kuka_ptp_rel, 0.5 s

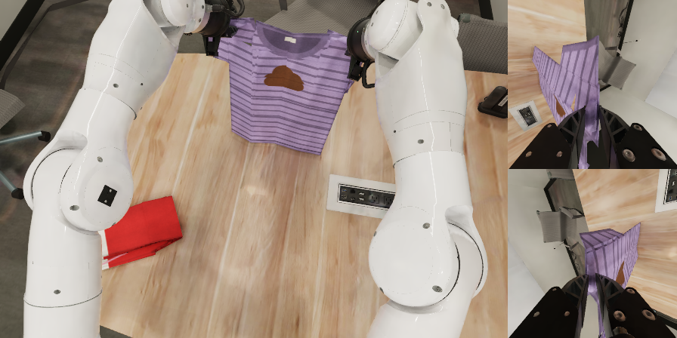R joints 34 -81 -48 -31 -115 -13 -57, 705 -118 494, 65 22 -73, -76 19 -62, 12. L joints -33 -84 67 -26 94 0 53, 724 123 482, 68 -30 -67, 72 12 69, 15. Camera 90 -53 1054, 45 10 -89, 21 -98 0

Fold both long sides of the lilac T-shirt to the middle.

R: PTP_REL {A1 1.05, A2 1.20, A3 -0.21, A4 -1.89, A5 0.26, A6 0.11, A7 -5.62}
R: GRIP(0.0)
L: PTP_REL {A1 -4.65, A2 2.10, A3 0.12, A4 -9.35, A5 -0.03, A6 -1.53, A7 0.01}
L: GRIP(0.0)
